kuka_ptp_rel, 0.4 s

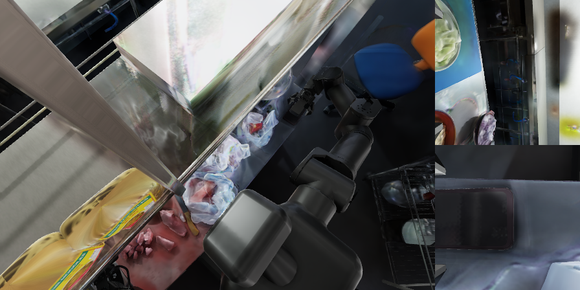R joints 14 -66 -4 -45 35 -44 54, 196 -688 27, 0 0 -100, 100 5 0, 94. L joints 18 14 21 -126 11 35 -28, 462 334 217, 93 -25 -28, -26 -97 -1, 107. Camera 149 18 1108, 21 -24 -95, -76 -65 0

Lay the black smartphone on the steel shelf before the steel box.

R: PTP_REL {A1 -2.69, A2 0.73, A3 2.05, A4 2.13, A5 1.70, A6 -0.68, A7 -1.17}
R: GRIP(93.7)
